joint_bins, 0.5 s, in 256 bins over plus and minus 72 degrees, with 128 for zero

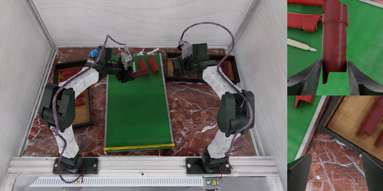R joints 9 100 77 -21 -15 -13, 455 -199 141, 65 35 -68, 47 -88 -1, 74. L joints -20 106 78 -13 41 30, 421 57 143, 32 -81 -49, -93 -36 0, 36. Camera -182 6 952, 51 -1 -86, 0 -100 1

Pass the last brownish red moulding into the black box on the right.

135 122 127 104 100 90 212 122 150 162 77 144 175 47
